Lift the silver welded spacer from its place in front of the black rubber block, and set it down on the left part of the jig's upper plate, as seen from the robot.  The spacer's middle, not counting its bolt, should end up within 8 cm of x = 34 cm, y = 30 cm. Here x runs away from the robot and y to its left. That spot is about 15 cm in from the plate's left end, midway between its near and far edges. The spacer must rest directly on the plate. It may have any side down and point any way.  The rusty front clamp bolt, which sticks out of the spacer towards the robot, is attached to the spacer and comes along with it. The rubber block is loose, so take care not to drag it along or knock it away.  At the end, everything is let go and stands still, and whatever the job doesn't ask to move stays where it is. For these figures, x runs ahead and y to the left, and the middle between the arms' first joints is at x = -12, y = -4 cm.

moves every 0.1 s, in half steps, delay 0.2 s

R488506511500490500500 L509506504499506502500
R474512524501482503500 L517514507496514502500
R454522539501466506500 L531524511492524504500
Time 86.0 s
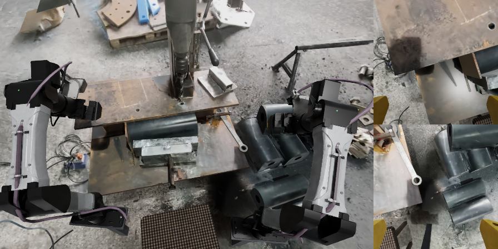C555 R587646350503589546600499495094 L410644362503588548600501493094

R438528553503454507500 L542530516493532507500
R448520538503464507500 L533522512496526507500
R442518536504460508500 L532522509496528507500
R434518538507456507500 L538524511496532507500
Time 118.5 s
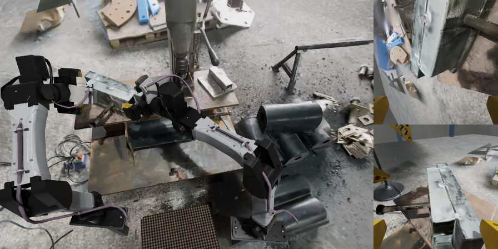C555 R452637376415516550551502586094 L406636379510568573495574433094

done
